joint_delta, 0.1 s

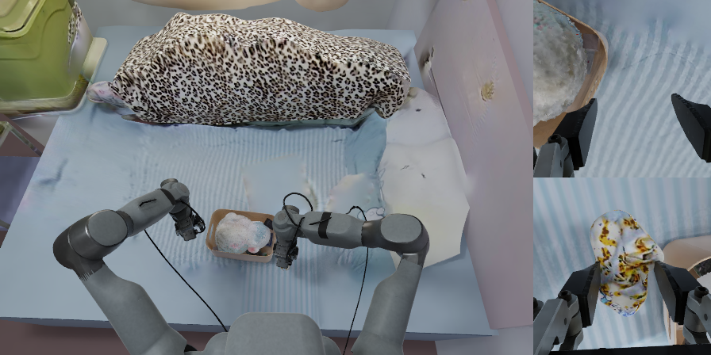R joints 33 67 -90 97 3 8 -64, 382 -43 145, -7 1 -100, 19 98 -1, 45. L joints -62 -57 135 -90 -6 -33 34, 458 317 192, -3 -2 -100, -41 91 -1, 59. Camera 49 10 1413, 48 2 -88, 4 -100 0

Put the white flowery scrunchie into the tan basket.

R493579540402513545463484 L500500500500500500500501
